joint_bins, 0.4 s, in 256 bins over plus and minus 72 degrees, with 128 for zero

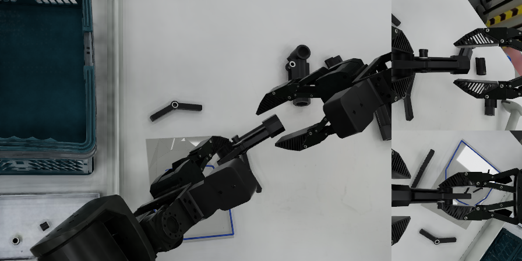R joints -52 -24 50 -47 21 -28 73, 511 -128 112, -7 44 -89, 82 53 19, 52. L joints -30 27 -65 -85 22 18 -2, 474 -60 71, 53 -64 -55, -83 -53 -18, 30. Camera 295 193 846, 26 -25 -93, -6 -97 24

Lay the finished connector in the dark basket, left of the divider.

129 123 126 119 125 131 133 126 129 131 128 125 129 128 128 0
